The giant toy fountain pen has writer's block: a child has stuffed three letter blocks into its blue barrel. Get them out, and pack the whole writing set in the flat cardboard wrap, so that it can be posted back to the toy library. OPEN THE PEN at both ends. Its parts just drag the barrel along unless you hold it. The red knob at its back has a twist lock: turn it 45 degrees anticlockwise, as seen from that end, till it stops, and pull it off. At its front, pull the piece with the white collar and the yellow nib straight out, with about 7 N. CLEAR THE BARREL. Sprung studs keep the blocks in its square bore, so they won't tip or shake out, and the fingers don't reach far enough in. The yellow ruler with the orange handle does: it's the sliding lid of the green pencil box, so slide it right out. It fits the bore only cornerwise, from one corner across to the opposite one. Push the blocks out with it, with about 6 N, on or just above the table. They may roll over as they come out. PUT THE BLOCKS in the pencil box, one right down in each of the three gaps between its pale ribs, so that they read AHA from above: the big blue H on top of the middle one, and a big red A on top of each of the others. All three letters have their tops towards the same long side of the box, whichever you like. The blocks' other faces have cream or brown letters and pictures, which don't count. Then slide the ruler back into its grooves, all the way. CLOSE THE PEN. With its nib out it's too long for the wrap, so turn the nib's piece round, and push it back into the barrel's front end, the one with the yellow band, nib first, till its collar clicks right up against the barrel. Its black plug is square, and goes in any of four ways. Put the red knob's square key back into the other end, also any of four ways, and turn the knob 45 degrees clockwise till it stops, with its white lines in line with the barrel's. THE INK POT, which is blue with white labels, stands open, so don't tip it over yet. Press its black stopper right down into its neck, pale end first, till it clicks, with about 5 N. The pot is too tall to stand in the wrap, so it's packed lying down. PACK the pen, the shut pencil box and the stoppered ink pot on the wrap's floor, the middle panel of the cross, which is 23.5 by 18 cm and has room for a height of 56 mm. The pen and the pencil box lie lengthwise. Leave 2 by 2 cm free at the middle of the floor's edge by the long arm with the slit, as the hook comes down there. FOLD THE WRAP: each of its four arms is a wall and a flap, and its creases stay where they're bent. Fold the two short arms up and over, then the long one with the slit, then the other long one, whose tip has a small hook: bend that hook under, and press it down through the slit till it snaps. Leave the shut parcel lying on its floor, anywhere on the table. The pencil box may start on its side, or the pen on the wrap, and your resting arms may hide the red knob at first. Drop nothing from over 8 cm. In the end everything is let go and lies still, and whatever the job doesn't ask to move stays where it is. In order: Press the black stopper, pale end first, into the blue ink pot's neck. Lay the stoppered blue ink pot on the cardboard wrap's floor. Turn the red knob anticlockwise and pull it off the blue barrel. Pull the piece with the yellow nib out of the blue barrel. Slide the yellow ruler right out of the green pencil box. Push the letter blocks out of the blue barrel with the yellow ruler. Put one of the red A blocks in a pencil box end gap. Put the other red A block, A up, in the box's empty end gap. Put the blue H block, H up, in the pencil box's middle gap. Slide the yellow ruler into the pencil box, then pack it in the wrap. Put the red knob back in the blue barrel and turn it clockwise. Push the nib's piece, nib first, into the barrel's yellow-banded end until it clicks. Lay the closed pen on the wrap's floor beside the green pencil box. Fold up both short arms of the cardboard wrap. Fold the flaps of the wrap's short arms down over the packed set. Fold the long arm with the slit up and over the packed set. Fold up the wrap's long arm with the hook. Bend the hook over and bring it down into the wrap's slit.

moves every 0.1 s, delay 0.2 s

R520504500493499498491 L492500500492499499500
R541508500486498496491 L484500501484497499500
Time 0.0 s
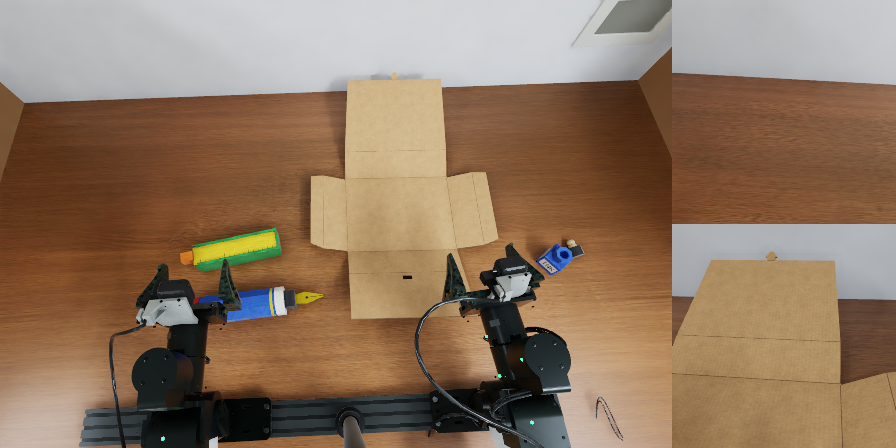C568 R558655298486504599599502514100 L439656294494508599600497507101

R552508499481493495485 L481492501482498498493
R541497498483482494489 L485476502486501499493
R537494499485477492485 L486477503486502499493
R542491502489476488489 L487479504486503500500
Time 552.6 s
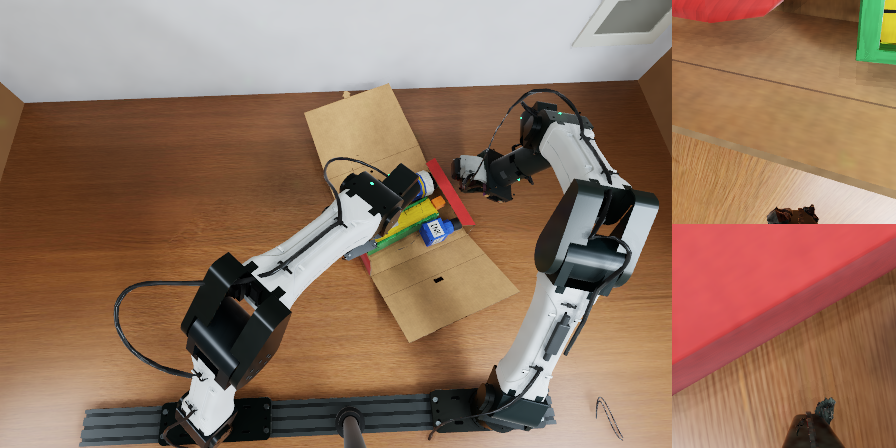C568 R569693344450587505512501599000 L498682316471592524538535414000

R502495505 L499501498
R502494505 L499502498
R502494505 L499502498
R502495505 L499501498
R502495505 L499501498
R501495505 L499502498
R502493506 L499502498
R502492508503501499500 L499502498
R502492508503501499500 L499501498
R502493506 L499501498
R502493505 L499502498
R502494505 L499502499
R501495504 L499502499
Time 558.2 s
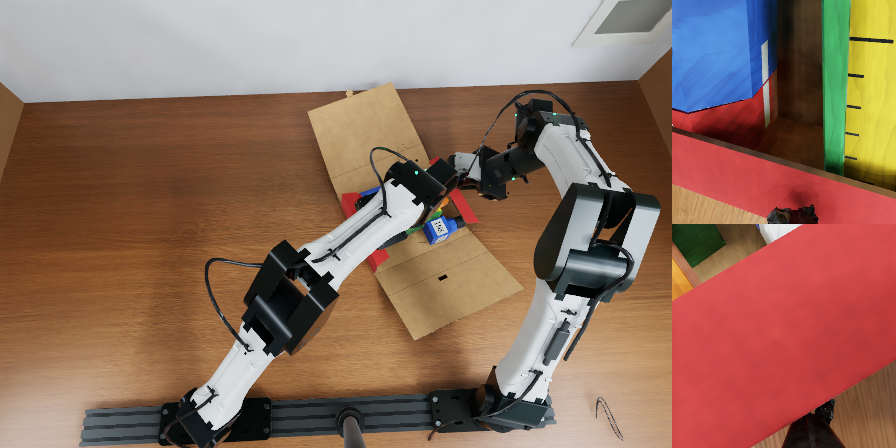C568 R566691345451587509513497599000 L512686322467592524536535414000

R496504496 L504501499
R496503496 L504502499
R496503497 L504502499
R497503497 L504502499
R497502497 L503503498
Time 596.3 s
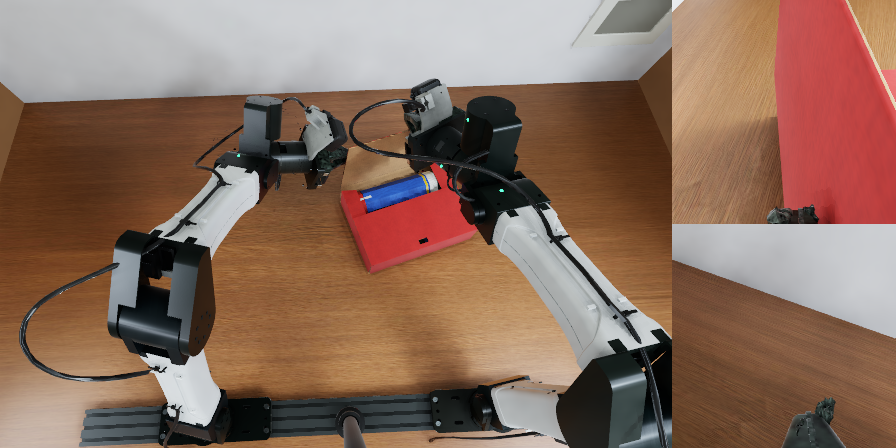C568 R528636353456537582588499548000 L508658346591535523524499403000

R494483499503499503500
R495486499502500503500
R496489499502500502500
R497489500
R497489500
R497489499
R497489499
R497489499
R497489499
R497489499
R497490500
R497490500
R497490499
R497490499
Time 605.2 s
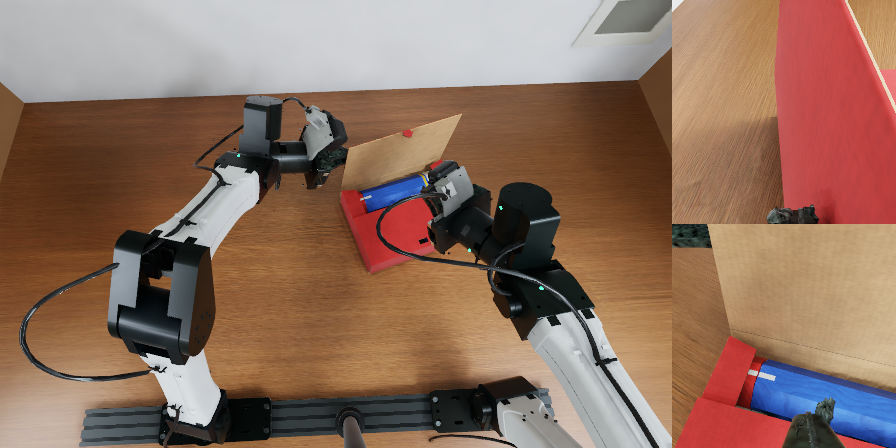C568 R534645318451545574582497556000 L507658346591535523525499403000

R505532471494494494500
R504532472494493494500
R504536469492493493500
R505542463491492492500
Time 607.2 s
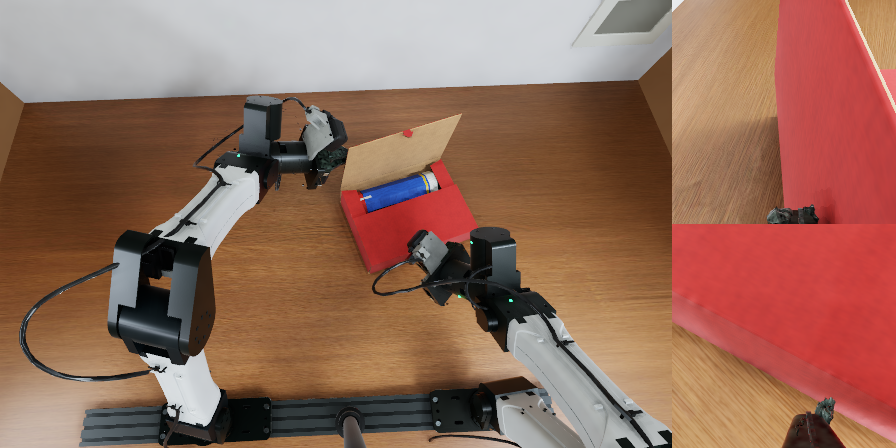C568 R536684302450570551568495573000 L507658346591535523525499403000

R500523490495499498500
R502522487494499498500
R504522484493499499500
R504520485494499498500
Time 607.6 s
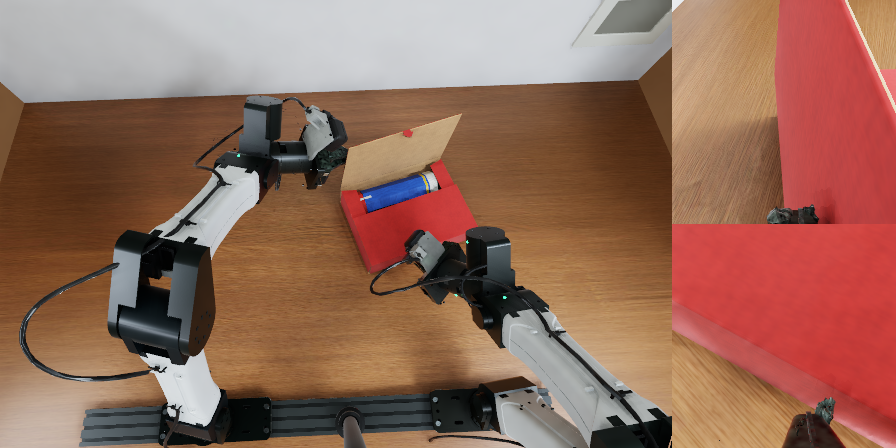C568 R536687303450570550567496574000 L507658346591535523525499403000

R503518486494498499500
R502516488495498499500
R502515488495498499500
R502514488495498499500
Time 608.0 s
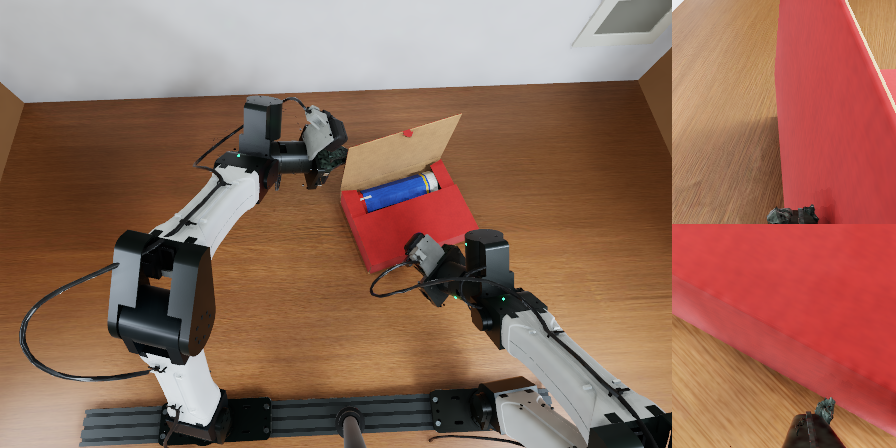C568 R536688302450571549567497574000 L507658346591535523525499403000

R502514489495498499500
R502514489495499499500
R502514489495499499500
R502514489495499499500
R502514489495499499500
R502514489495499499500
R501512490496499499500
R501508493
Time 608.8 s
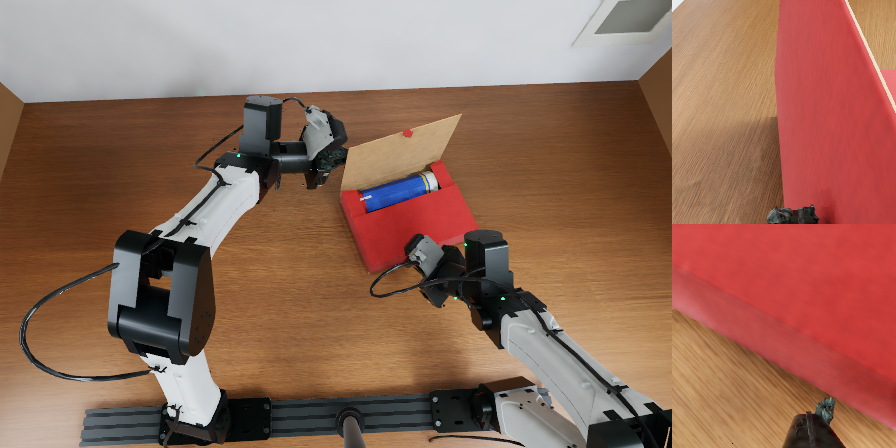C568 R536690301450573547567498574000 L507658346591535523525499403000

R501504496
R500503497
R500502497
R500502497
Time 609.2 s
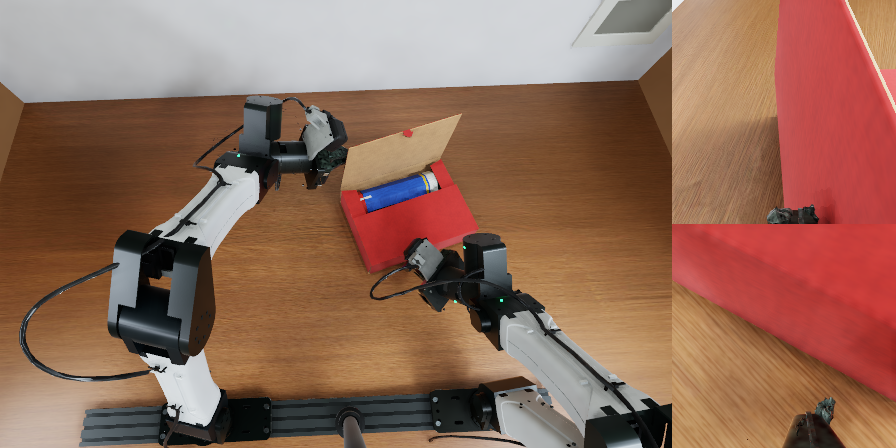C568 R536691299450574546567499575000 L507658346591535523525499403000

R500502498
R500502497
R500502497
R500502497
R500502498
R500502498
R500502498
R500499499497507505500
R499497500495516510500
R499495501492523515500
R500494503490528518500
R500496503488530518500
R500497503487532519500
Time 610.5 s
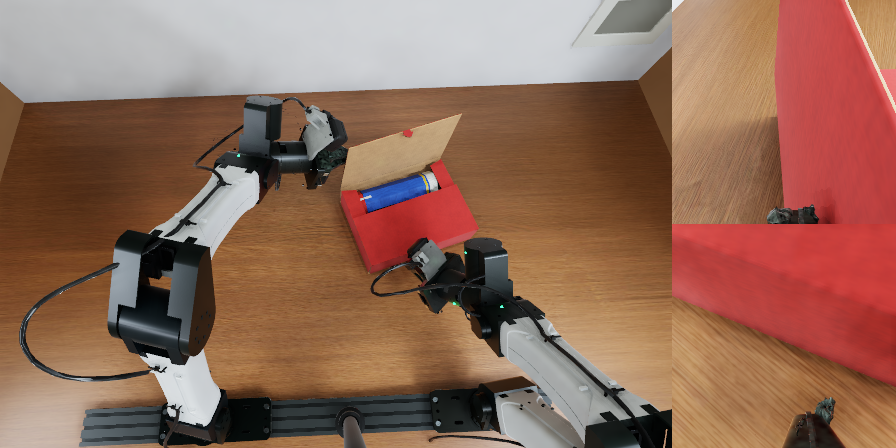C568 R536691299450570550577510563000 L507658346591535523525499403000

R501497504487533519500
R503497505486533519500
R504497505486534519500
R504497505487534519500
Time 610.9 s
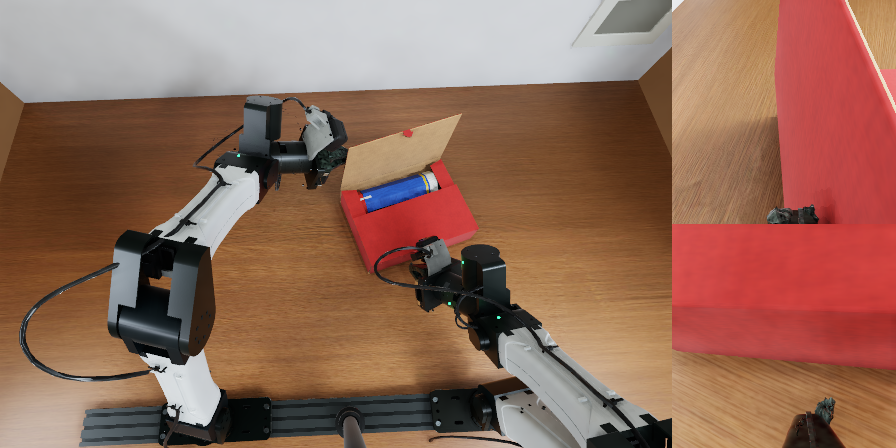C568 R535690300452568555588532536000 L507658346591535523525499403000

R504496505488534519500
R505497506488535519500
R504491510489535520500
R504486514490535520500
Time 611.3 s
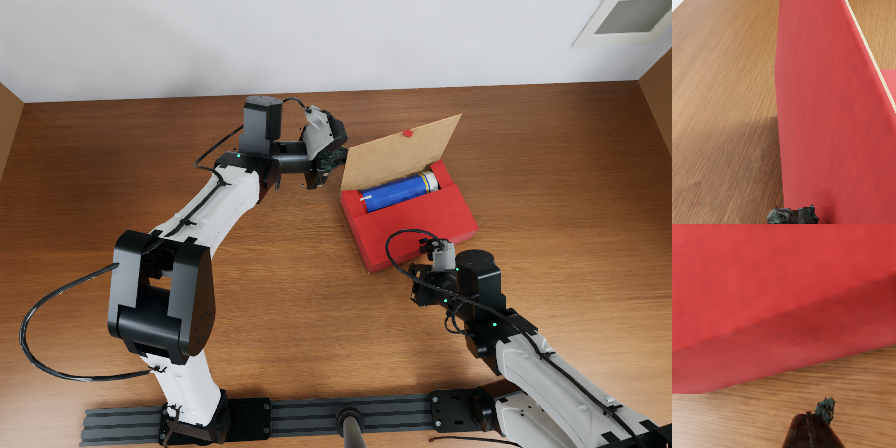C568 R535690300457568559586551505000 L507658346591535523525499403000

R504486514490535520500
R503486514490535520500
R503488515490535519500
R503491515490536518500
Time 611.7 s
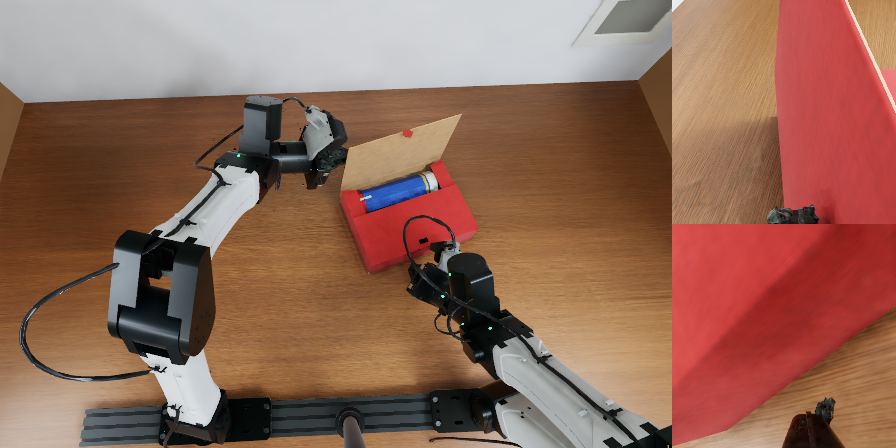C568 R536691300464570561572563471000 L507658346591535523525499403000

R503491514490536518500
R503491513490535518500
R503487515493532516500
R502486516496528514500
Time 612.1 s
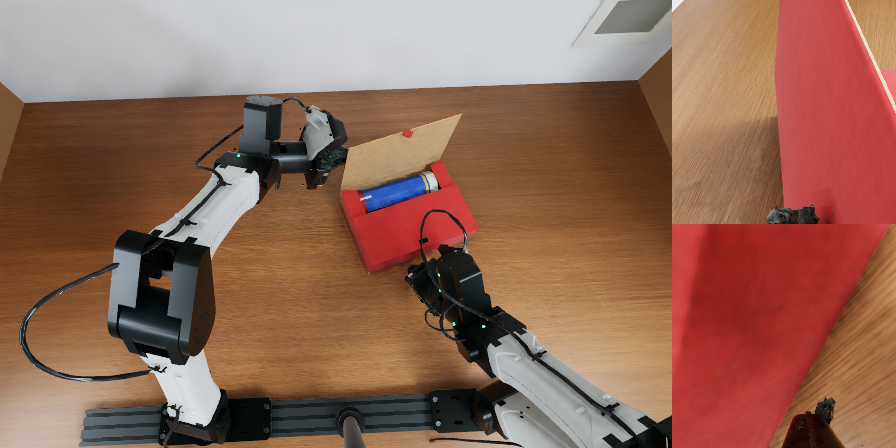C568 R536692301471574560548566442000 L507658346591535523525499403000

R500486520500520510500
R499485523502513507500
R498486525504508504500
R496484525505505502500
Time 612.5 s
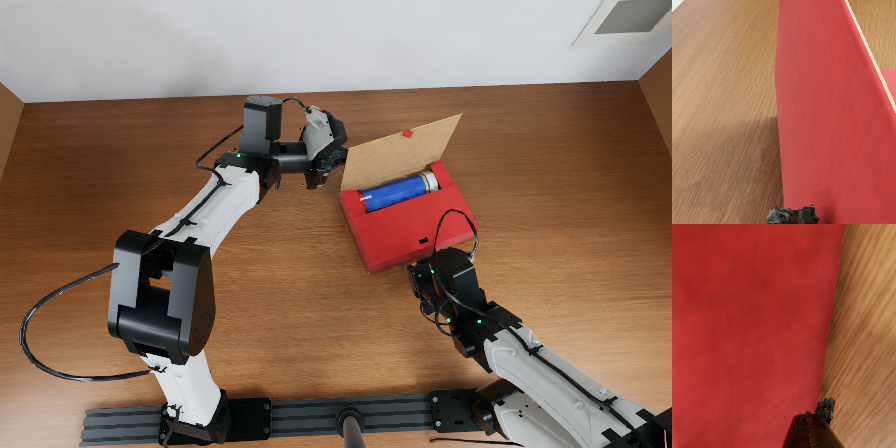C568 R536692303475576560529565430000 L507658346591535523525499403000

R500491516503504500500
R503496507501504500500
R504496506502504500500
R504495507502504500500
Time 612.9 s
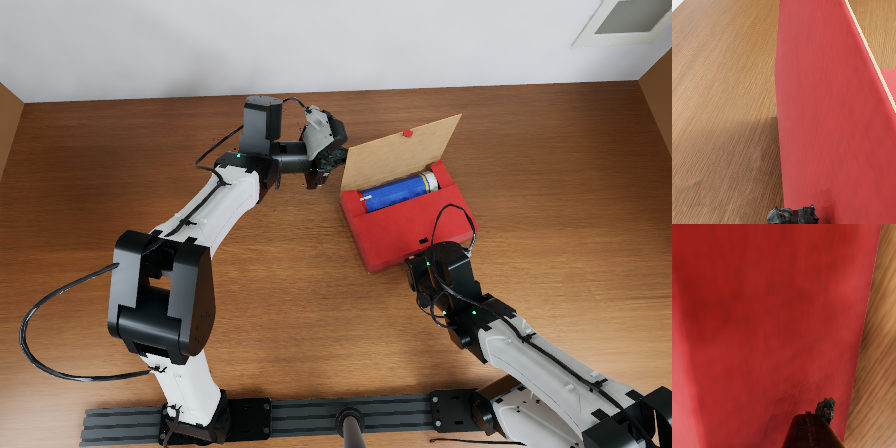C568 R535691305475576561527566430000 L507658346591535523525499403000

R504496506502504500500
R504496506502504499500
R504496506502504499500
R504495506502504499500
R504495506502504499500
R504495507502504499500
R503495507502504499500
R504495507502504499500
R504495507502504499500
R503495506502504499500
R503495507502504499500
R503495508502503499500 L502496501499504507500
R503495509502503499500 L505492502497508514500
R502495509503503499500 L509491496503508512500
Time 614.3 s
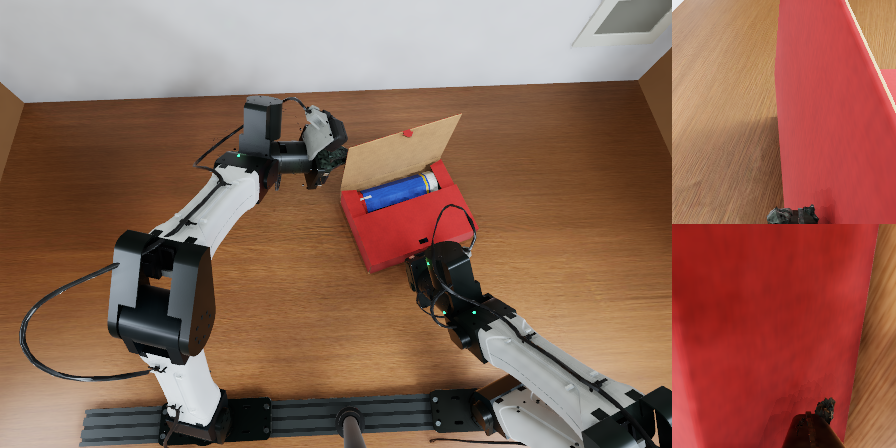C568 R535691305475576561526565429000 L507658345590538520524494403000

R502494510503504499500 L514494488510507508500
R502493510503503499500 L516505474507504505500
R503493509503504499500 L514507465504502503500
R502492509503503500500 L514508458
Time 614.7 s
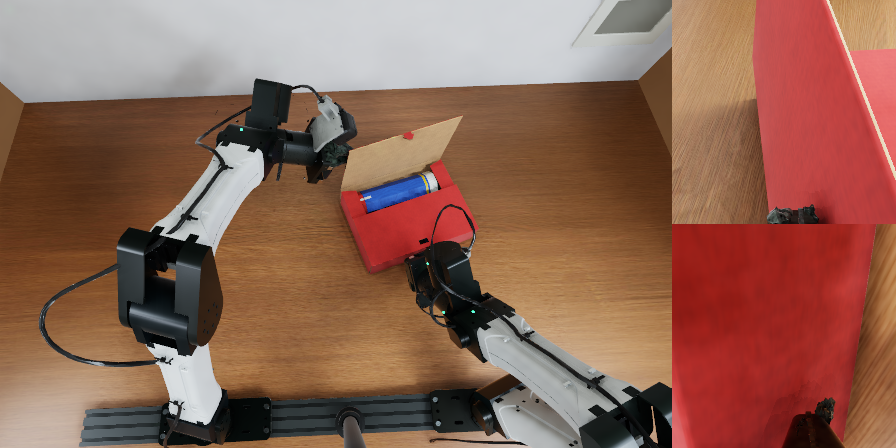C568 R535692305475576560527565429000 L510657344587546515518497402000

R502492509503503500500 L515508456
R502492509503504500500 L515513456
R502492509503503500500 L515517457496500501500
R502492510503503500500 L514521459496500500500
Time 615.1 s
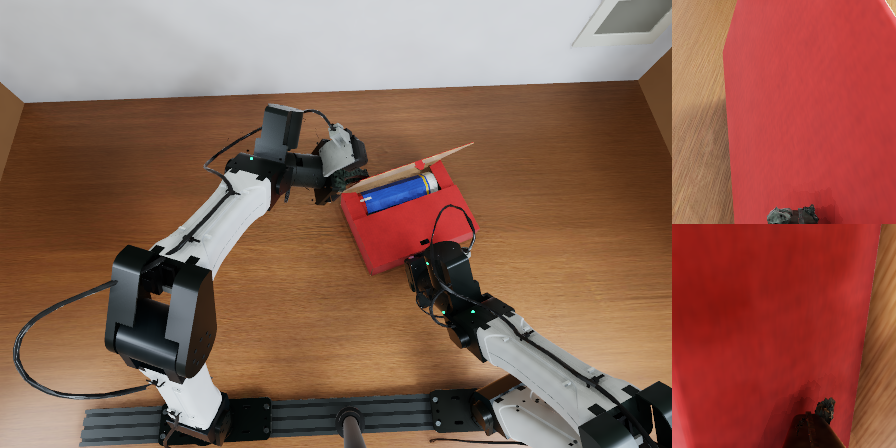C568 R535692305475576560527565429000 L514661333587547516517503402000

R502492509503503499500 L513525461496500500500
R502492509503503500500 L509518470495500500500
R502492510503504500500 L507520473494501501500
R502492510503503500500 L506519477496500500500
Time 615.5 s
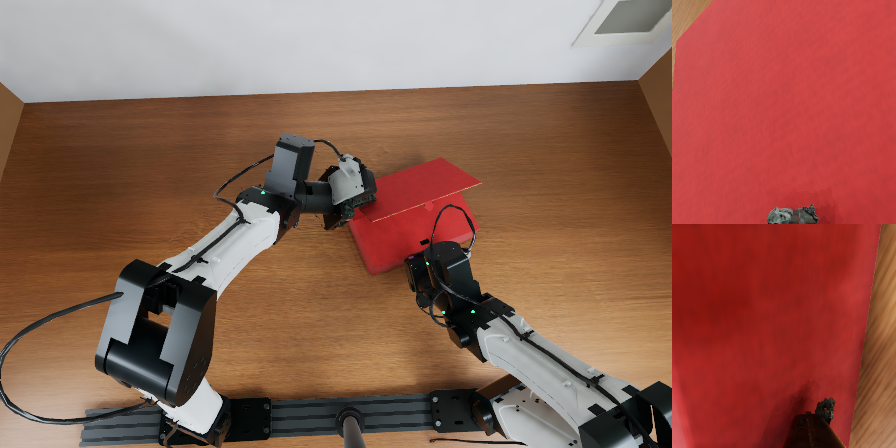C568 R535692305475576560527565429000 L517668325587547517517503402000

R502492509503503500500 L505520477496501501500
R502492509503503500500 L504521478495500502500
R502492509503503500500 L504519481496500501500
R502492509503503500500 L503520483496500501500
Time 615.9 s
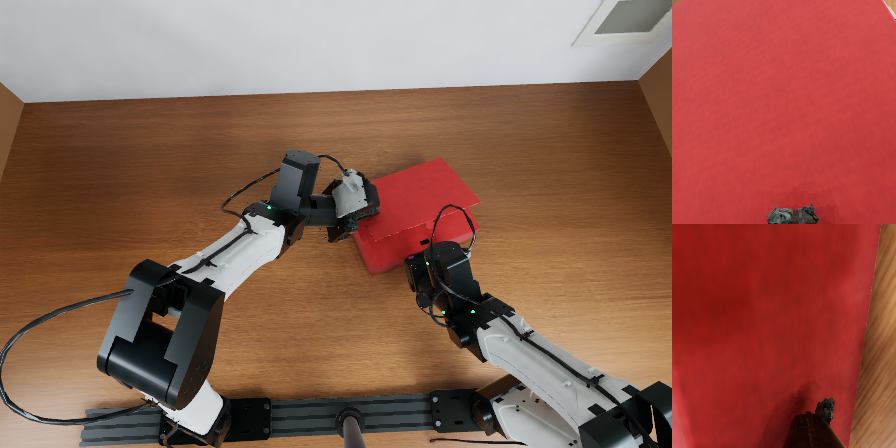C568 R535692305475576560527565429000 L518671322587546516517503401000

R502492509503504500500 L502519483495500502500
R502492509503503500500 L502520484495500502500
R502492509503503499500 L502522484495500502500
R502492509503503499500 L502524484495500503500
